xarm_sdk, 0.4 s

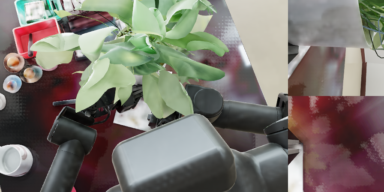R 189 -55 21, -10 15 -98, 56 83 7, 9. L 316 -66 47, 10 -91 -40, -99 -11 2, 0. Camera 77 35 1153, 19 -7 -98, -34 -94 0
right.set_servo_cartesian([188.7, -55.3, 20.8, 175.7, -9.4, 146.8])
right.set_gripper_position(74)
left.set_servo_cartesian([316.3, -66.1, 46.5, 177.8, -66.5, -81.5])
left.set_gripper_position(0)

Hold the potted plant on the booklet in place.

right.set_servo_cartesian([166.0, -52.0, 20.4, 176.3, -10.2, 147.6])
right.set_gripper_position(0)
left.set_servo_cartesian([320.3, -66.1, 53.6, 178.4, -66.9, -81.9])
